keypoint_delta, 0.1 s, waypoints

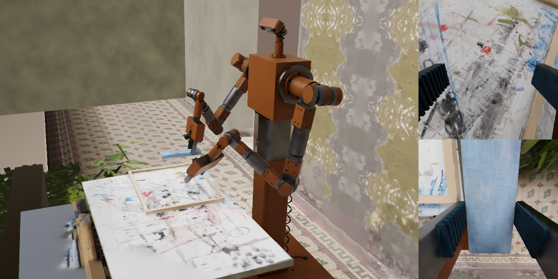R -92 799 2035, -16 99 -6, -35 0 94, 47. L -68 810 1730, -45 76 46, 67 -5 74, 88. Camera 864, 0 34 94, 100 0 0

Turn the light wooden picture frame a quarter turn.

R500500499485499539514500458 L515482547585533460534522528
